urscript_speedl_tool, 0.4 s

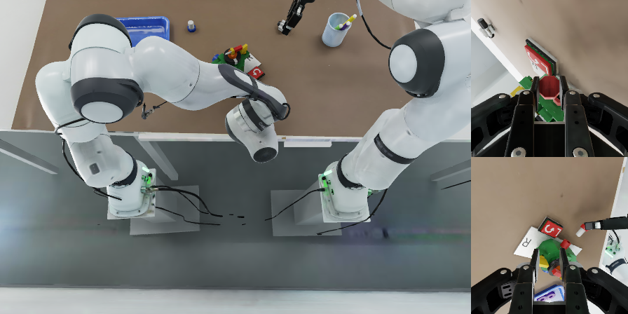R 183 806 725, -34 90 -28, -17 -36 -92, 29. L 80 946 559, -5 48 88, -57 71 -42, 25. Camera 1001, 1 95 31, 100 -1 0

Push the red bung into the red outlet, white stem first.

speedl(in_tool([0.001, 0.001, 0.000, 0.01, 0.00, 0.00]), a=5) # right
rq_move(172) # right
speedl(in_tool([-0.016, 0.004, 0.023, -0.01, 0.00, -0.03]), a=5) # left
rq_move(255) # left
